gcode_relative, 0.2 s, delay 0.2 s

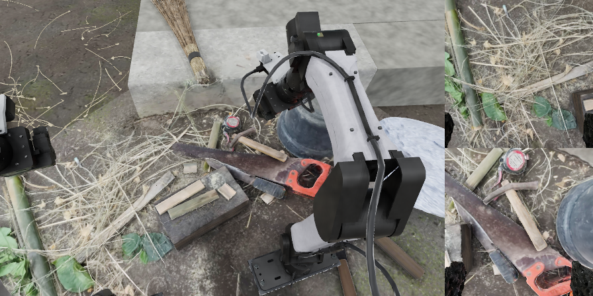R 305 -260 278, 39 6 -92, 18 -98 1, 77. L 267 254 356, 45 1 -90, 1 -100 0, 94. Camera -100 7 795, 53 -18 -83, -32 -95 0

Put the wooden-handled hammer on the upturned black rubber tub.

T1 G91 G1 X12.8 Y1.4 Z-27.0 A-0.2 B0.8 C4.7 S65.9
